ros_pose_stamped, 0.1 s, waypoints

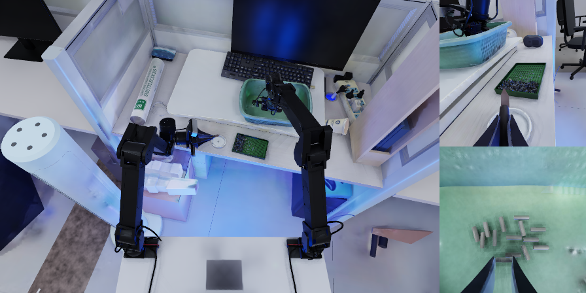R 570 -211 28, 47 -9 -88, -16 -99 1, 17. L 431 54 -2, 11 -99 -8, -99 -10 -10, 11. Camera -134 29 873, 51 -2 -86, 0 -100 2
right_pose: {position: {x: 0.5696, y: -0.2115, z: 0.0281}, orientation: {x: 0.967, y: -0.078, z: 0.243, w: 0.026}}
right_gripper: {position: 0.0169}
left_pose: {position: {x: 0.4308, y: 0.0539, z: -0.0018}, orientation: {x: 0.523, y: -0.515, z: 0.528, w: 0.428}}
left_gripper: {position: 0.0106}

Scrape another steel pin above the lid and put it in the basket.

right_pose: {position: {x: 0.5696, y: -0.2115, z: 0.0481}, orientation: {x: 0.966, y: -0.078, z: 0.243, w: 0.025}}
right_gripper: {position: 0.0220}
left_pose: {position: {x: 0.4344, y: 0.0560, z: -0.0082}, orientation: {x: 0.546, y: -0.502, z: 0.522, w: 0.420}}
left_gripper: {position: 0.0000}
